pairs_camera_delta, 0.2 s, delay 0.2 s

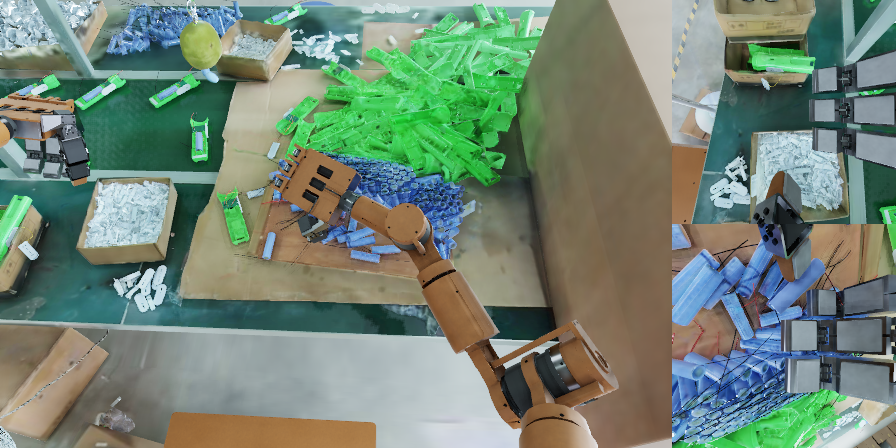R -41 -24 1003, 36 41 84, 3 89 -45, 5, tips -136 -59 124, -129 -88 115, -80 -92 108, -59 -117 96. L -549 -98 887, 0 93 37, -81 -22 55, 48, tips -136 59 129, -144 116 128, -118 141 128, -92 165 116. Camera 884, -3 -56 -83

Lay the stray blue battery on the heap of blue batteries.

R: position x=+1 y=+4 z=+3 rotation rx=-0.7 ry=-0.3 rz=+0.6 grip=-2 thumb thumb_x=+0 thumb_y=+0 thumb_z=+0 index index_x=+0 index_y=+0 index_z=+1 middle middle_x=+0 middle_y=+0 middle_z=+0 | L: position x=+4 y=+2 z=+0 rotation rx=-0.2 ry=+0.1 rz=+0.1 grip=-1 thumb thumb_x=+0 thumb_y=+0 thumb_z=+0 index index_x=+1 index_y=-1 index_z=+0 middle middle_x=+1 middle_y=-1 middle_z=+0
